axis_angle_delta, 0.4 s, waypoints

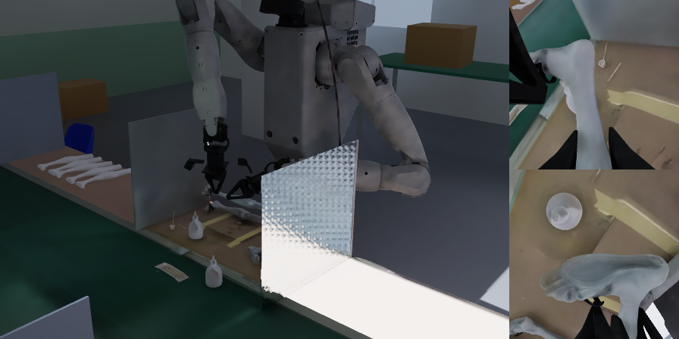R 430 -49 157, -3 -6 -100, -87 -49 5, 0. L 376 -34 124, 62 -65 -45, -78 -47 -41, 25. Camera 1650 1199 868, -71 -62 -34, -66 75 0

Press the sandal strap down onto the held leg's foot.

right position: 0.6 -1.6 0.2; rotation: 0.31 0.25 0.92 0.7
left position: 0.0 0.0 0.0; rotation: 0.49 0.85 0.18 0.3; gripper: 0.0
